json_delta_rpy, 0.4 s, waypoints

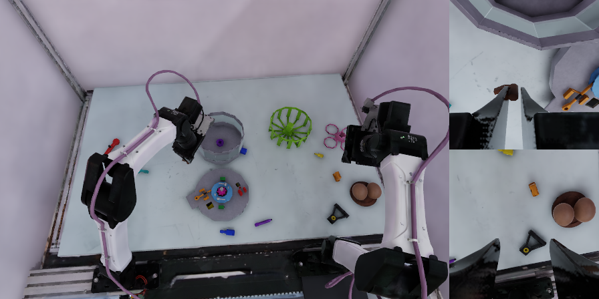R 251 -384 215, 49 -12 -86, -23 -97 0, 51. L 360 108 85, 19 -14 -97, -60 -80 0, 10. Camera -91 5 923, 49 -2 -87, -7 -100 -1

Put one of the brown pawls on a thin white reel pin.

{"right": {"position": {"x": -0.2, "y": 0.1, "z": -0.1}, "rotation": {"roll": 0.0, "pitch": 0.1, "yaw": 0.0}, "grip": 0.62}, "left": {"position": {"x": -89.1, "y": -128.3, "z": 27.8}, "rotation": {"roll": -0.6, "pitch": -1.4, "yaw": 8.4}, "grip": 0.00}}
